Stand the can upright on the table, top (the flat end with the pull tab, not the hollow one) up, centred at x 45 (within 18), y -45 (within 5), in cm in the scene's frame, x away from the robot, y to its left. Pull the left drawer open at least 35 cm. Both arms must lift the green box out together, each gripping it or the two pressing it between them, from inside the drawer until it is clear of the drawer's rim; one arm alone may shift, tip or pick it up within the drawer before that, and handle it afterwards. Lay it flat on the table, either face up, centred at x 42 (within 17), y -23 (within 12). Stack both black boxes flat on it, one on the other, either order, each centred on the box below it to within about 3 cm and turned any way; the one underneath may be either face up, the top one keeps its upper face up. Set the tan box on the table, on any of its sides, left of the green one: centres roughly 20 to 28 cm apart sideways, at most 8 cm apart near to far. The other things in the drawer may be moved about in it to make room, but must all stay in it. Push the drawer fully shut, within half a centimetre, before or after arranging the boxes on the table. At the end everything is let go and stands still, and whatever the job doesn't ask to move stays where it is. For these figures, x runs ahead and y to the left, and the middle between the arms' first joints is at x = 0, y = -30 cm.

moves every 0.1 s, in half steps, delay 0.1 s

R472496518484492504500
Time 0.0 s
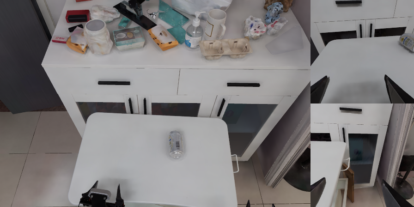C554 R601747309517512598599500483088 L454748330515514598599502485088

R446490533467484508500
R420472555461484509500
R408472568459486507500
R403486575458490505500
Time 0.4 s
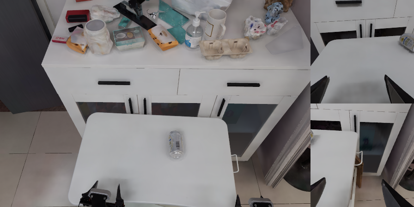C554 R588746316505535593600501495088 L454748330515514598599502485088

R403490575458494503500
R401492573462498501500
R400492571466498498500
R402498569467500496500
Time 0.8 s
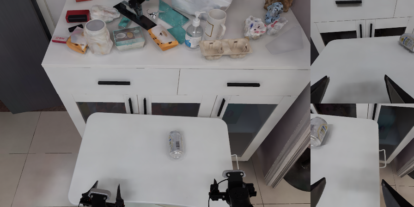C554 R568744332499559580600501501088 L454748330515514598599502485088

R400498569469502498500
R400498568473502497500
R402498565475502497500
R405498563477502497500
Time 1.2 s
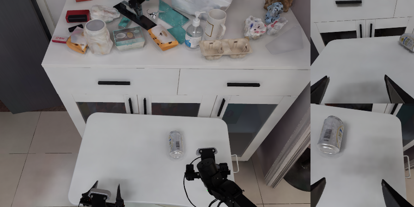C554 R547743347498573568600500502088 L454748330515514598599502485088

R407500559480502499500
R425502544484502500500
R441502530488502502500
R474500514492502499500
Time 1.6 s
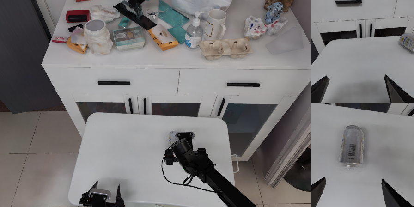C554 R529743359499580560600500502088 L454748330515514598599502485088

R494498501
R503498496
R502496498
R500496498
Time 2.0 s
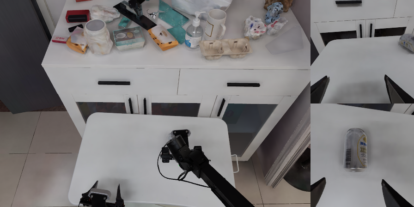C554 R527744360499582557600500502088 L454748330515514598599502485088

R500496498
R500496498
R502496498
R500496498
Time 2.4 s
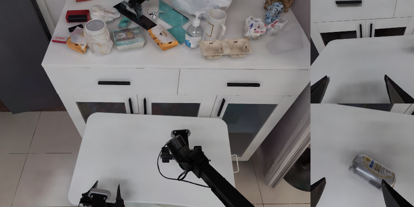C554 R527743360499582557600500502088 L454748330515514598599502485088

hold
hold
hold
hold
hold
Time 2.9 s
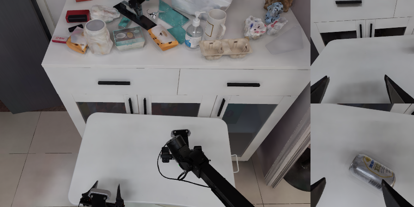C554 R527743360499582557600500501088 L454748330515514598599502485088

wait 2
R528490482502494502500 L521496507488514514500
R556480466503488504500 L542492515478526529500
R581460453507480509500 L564478526477542539500
R592452450512476513500 L571474533477548543500
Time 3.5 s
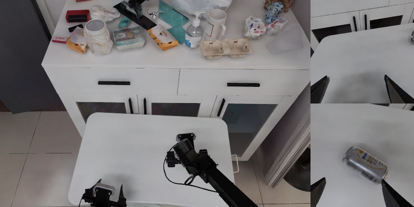C554 R532743355498583556600500504088 L457750331520525595597508478088

R595456443516472514500 L578478538479554543500
R591462440520470514500 L580486538480556545500
R589462440526472513500 L580492540483560543500
R589462438530474514500 L580492540485562540500
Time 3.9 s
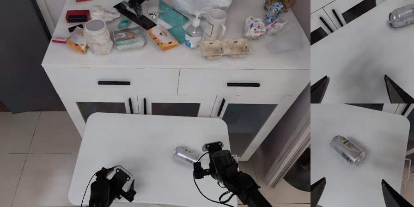C554 R555735342481576562598508519088 L472746340539551577577528442088

R588462436534478514500 L582492542489566538500
R586464434536478511500 L584492541491570536500
R584464433541480509500 L584494539494572531500
R583466429545484506500 L586496537495574527500
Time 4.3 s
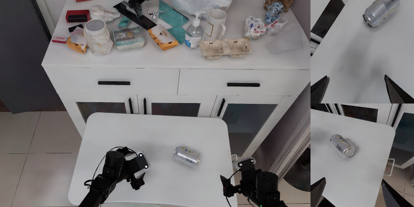C554 R574728329469560574595512530088 L487744350551568553539536415088

R577468427547488504500 L588496537497576521500
R571468428547490502500 L589496535498576516500
R553474439540492499500 L589496533501576510500
R536478451534492496500 L588496529501576504500
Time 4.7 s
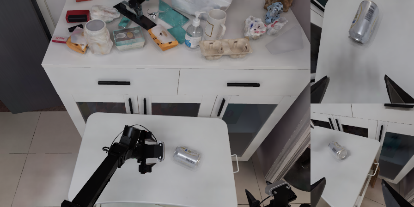C554 R592723315467536587594506533088 L504744361560576526493537408088

R515486474522492497500 L573496519500564500500
R499494490510492499500 L558498509499554496500
R494498497504494499500 L534496496499532496500
R496500499 L514496486497516496500
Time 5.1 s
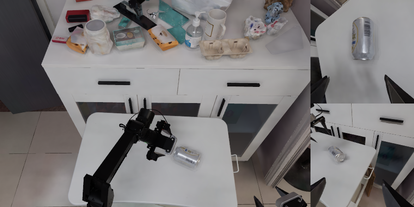C554 R596720311466526590594501535088 L516744367564577505460539417088

R496500499 L506490487497506496500
R496500499 L507490491497504496500
R496500499 L505494491
R494500499 L505494491
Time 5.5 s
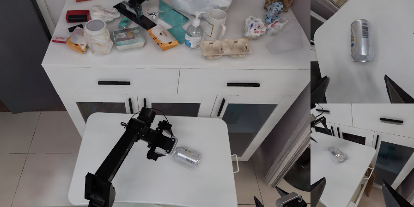C554 R596720311466526590594500535088 L517744367564577503457539418088

R494500499 L505494491
R496500501 L507494491
L507494491
R496500499 L505494491
R496500499 L505494491
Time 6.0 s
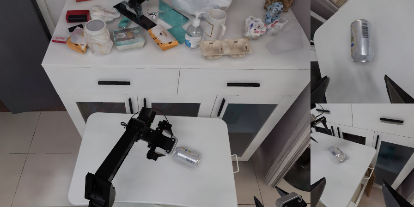C554 R596720311466526590594500535088 L517744367564577503457539419088

R496500499 L505494491
R496500499 L507494491
R496500499 L505494491
R496500499 L524518485497502494500
R496500501 L544540480495504495500
R496500501 L554548483497504494500
L553548491499502494500
L544546496
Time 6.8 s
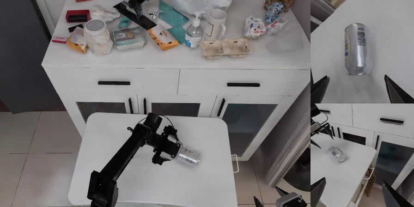C554 R596720311466526590594500535088 L524752364565576500455538419088

L538538499
L536532499
L536532499
L530528496
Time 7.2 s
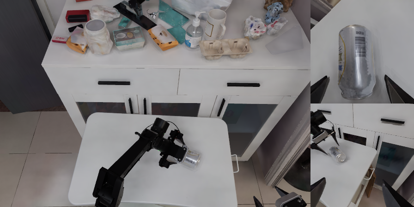C554 R595720311465525590593500536088 L530760364566575501456539419088

L524520497
L514508498498498498460
L506500497498498498460
L504496497500500498470
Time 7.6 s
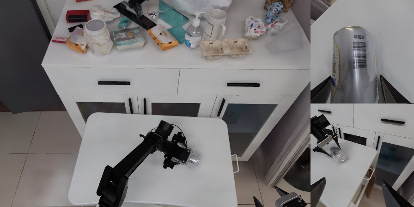C554 R595720311465525590593500536088 L534765364566576500456539419074

L501498496498500500479
L501498496498500500479
L501498496498500500479
L501498496
L501498496
L501498496
L501498496
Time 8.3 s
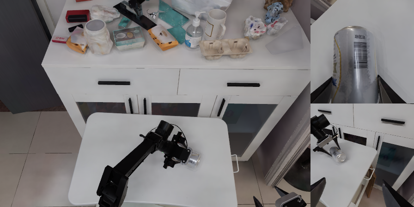C554 R595720311465525590593500536088 L534764365566575501457539419066

L501498496
L503474496499502496490
L505452495499504494490
L512430496503504492490
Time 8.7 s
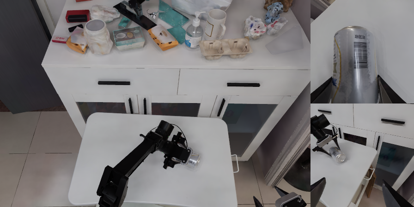C554 R595720311465525590593500536088 L534764364564577500456536418066

L520414501508506485490
L531408502529516490490
L539402503548526496490
L547406506565532504490
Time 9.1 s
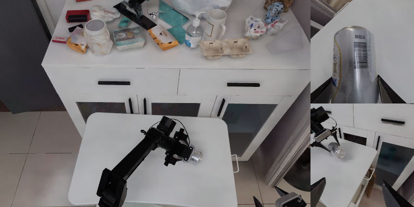C554 R595720311465525590593500536088 L536754364564577502452542423066

L549416508572534509490
L548426512576534512490
L549428518578532514490
L551428524581532516490
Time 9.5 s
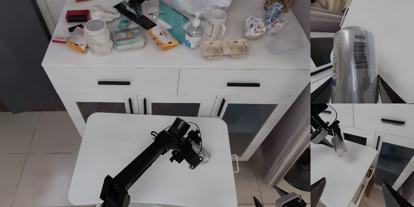C554 R595720311465525590593500536088 L544745363557580519432559457066

L552428526581530516490
L552434526579530520490
L552440526578528522490
L554452527578526526490
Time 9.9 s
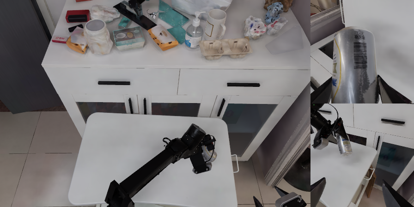C554 R595720311465525590593500536088 L553739364551576541417556500066

L554466527577526530490
L554480527573524535490
L552486526571522535490
L544488525562516530490
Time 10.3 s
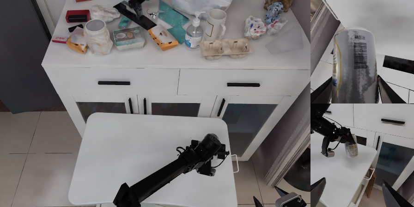C554 R595720311465525590593500536088 L563740366544567560411527535066

L538482525554512525490
L521470523538504509490
L507460523524498497490
L501452522515494490490
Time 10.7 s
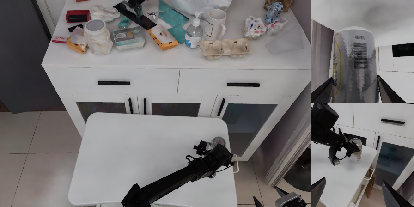C554 R595720311465525590593500536088 L569745366540560569413502549066

L499454520513494490490
L498456518513494490490
L498456518513494490490
L498456518513494490490
L498456518511494491490
L498456518511494491490
L498456518511494491490
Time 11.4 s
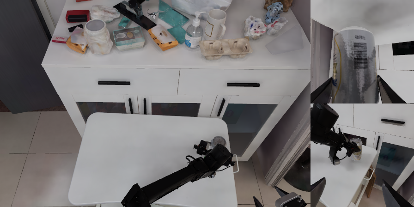C554 R595720311465525590593500536088 L569745366540559570413501549066

L500456518511494491490
L498458518511494491490
L500458518511494491490
L500460518511494491490
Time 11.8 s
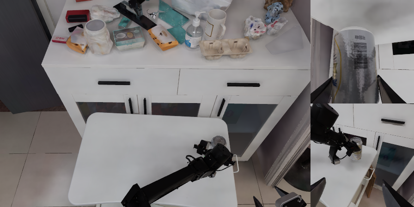C554 R595720311465525590593500536088 L569744367540559570413501549066

L498462518511494491490
L498462518511494491490
L498462518511494491490
L500462518511494491490
L500462518511494491490
L498462518511494491490
L498462518511494491490
L500462518511494491490
L500462516511494491490
L500500500500500500490
hold
L502492502
L503476508507498493490
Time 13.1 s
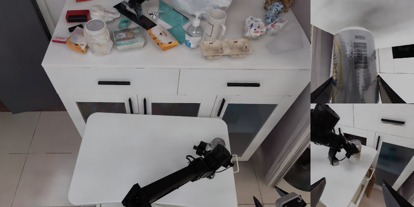C554 R595720311465525590593500536088 L568748365539563567413500550066

L506466511509496491490
L506464513509496491490
L506462513509496491490
L504464514509496491490
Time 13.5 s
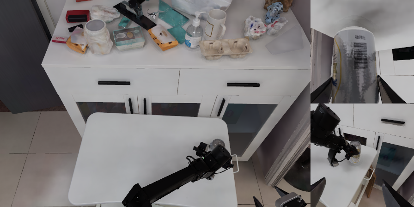C554 R595720311465525590593500536088 L568748365538564567414499550066

L504466514509496491490
L506466513509496491490
L504466514509496491490
L504466514509496491490
L504466514509496491490
L506466513511496491490
L506466513509496491490
L507472525517496488490
L511480537527496488490
L509484535525496489490
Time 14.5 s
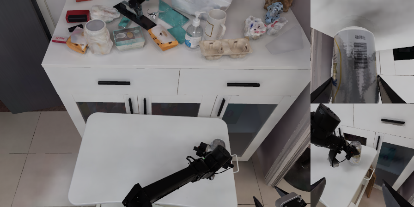C554 R595720311465525590593500536088 L569750365539562568414499551066

L504482530519494489490
L501478524513494490490
L503476522513494488490
L503472520511494491490
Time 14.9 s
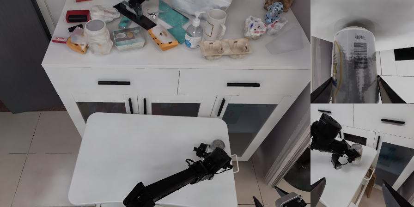C554 R595720311465525590593500536088 L570753367540559570414498551066

L503468520511494491490
L500462518511494491523
L500462518511494491523
L500466518509494491517
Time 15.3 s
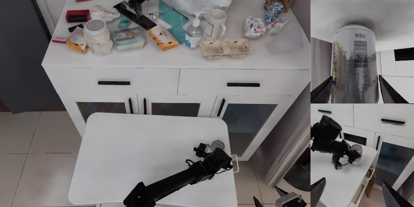C554 R595720311465525590593500536088 L570753368540557571414498551077

L498476512507496495500
L485462490505496495500
L472446469506496497500
L468432456505496495500
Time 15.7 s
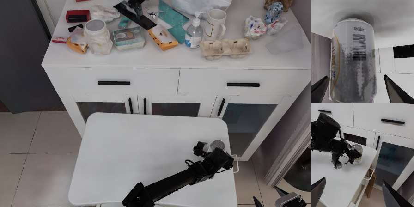C554 R595720311465525590593500536088 L569751366540556572413498550087

L469432452505496495500
L462442457503494496461
L455448462501494496461
L429448495499482480475
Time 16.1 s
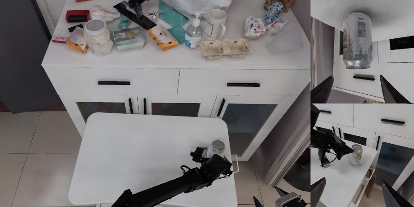C554 R595720311465525590593500536088 L563740356541555573413499550064

L404450525496470468494
L390454555496462454500
L382458572497458446500
L385462576498460442500
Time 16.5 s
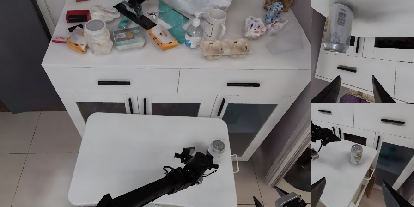C554 R595720311465525590593500536088 L545733360538550578407517534049

L387462575498460442500
L389462573502462439500
L389464573504464439500
L386464571506466441500
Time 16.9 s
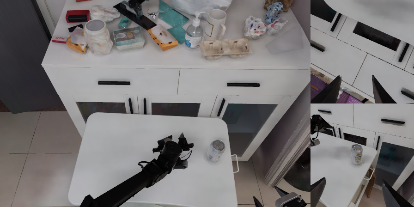C554 R595720311465525590593500536088 L525730373532542585411545511049

L386462571508466440500
L384462570510468438500
L384464568512468438500
L384464566514470440500
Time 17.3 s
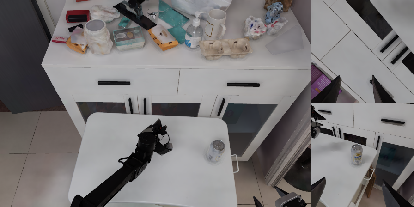C554 R595720311465525590593500536088 L499726388523529593435575492049

L383464564517472441500
L381470564517474441500
L381474562517476441500
L384472557519480443500
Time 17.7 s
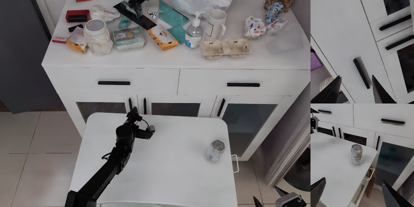C554 R595720311465525590593500536088 L476722400511516598467594489049

L388466555521482445500
L409468544520486453500
L428472536519488463500
L464478519513496478500
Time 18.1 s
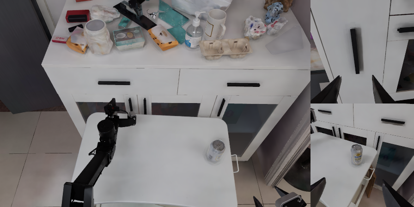C554 R595720311465525590593500536088 L456720410502505600498600495049

L485482506509498491500
L498482500508500497500
L496482501508500497500
L496484501506500497500
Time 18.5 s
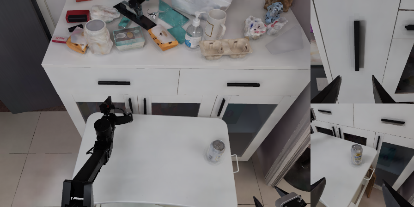C554 R595720311465525590593500536088 L453719411501503600504600497049

L496484501506498497500
L496486501506498499500
L494488501506498499500
L494488501506498499500
L494488501506498499500
L494488501
L494488501
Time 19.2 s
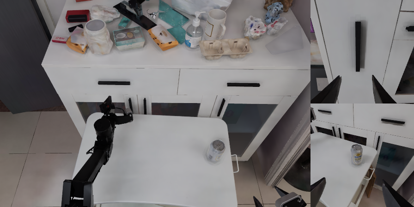C554 R595720311465525590593500536088 L453719412502502600505600498049

L494490499
L496494499
L498498500
L498498500
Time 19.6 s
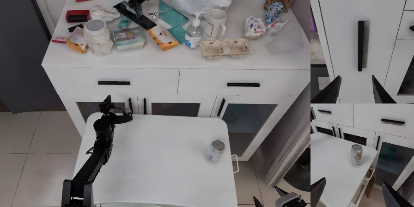C554 R595720311465525590593500536088 L453718412501501600505600499049

hold
L503500536497500504500
L510502573491502509500
L507510584491502507500
L504514580493500505500
L502508562
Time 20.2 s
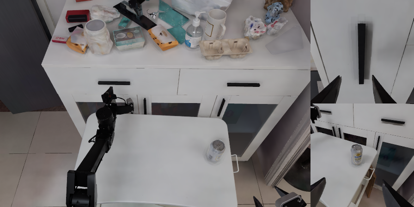C554 R595720311465525590593500536088 L454717425502502600502600497049

L502504546
L500500534
L498502529
L498504516498500500460
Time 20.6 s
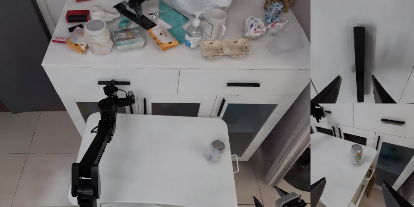C554 R595720311465525590593500536088 L454718434501503600501600497049

L499504506498502500460
L500500500498502500466
L500496500500502500484
L500492500502500500488
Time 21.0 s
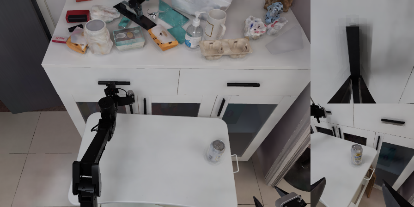C554 R595720311465525590593500536088 L454719436501505600501600495013

L500492500502500500487
L500492500502500500487
L500496484
L502498469500500500490
L501500449
L500502439
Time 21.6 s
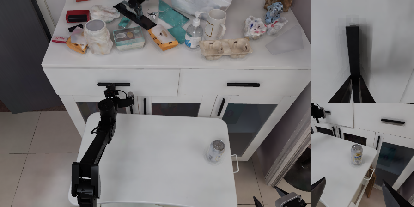C554 R595720311465525590593500536088 L454719433502504600501600496013

L500504425
L501504415
L500506405
L501506399496502499490
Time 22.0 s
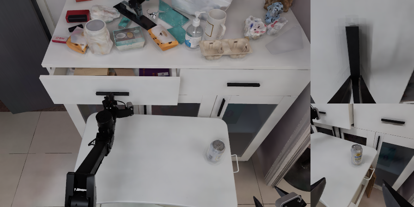C554 R595720311465525590593500536088 L453719418502504600501600496013

L500506395
L500508393
L500508393
L500508395
